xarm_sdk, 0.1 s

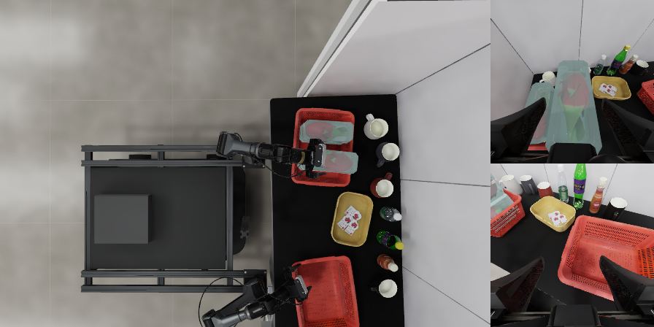R 197 -217 206, 67 31 -67, 41 -91 -1, 98. L 264 273 354, 79 -9 -61, -12 -99 -1, 99. Camera -14 244 2011, -2 1 -100, 100 -1 -2
right.set_servo_cartesian([197.5, -216.7, 206.1, -179.2, -48.0, 23.9])
right.set_gripper_position(839)
left.set_servo_cartesian([264.1, 273.2, 353.6, -179.1, -52.4, -7.8])
left.set_gripper_position(842)

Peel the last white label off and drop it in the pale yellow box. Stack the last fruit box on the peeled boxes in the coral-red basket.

right.set_gripper_position(850)
left.set_servo_cartesian([235.9, 275.8, 371.2, -179.6, -57.2, -6.9])
left.set_gripper_position(849)
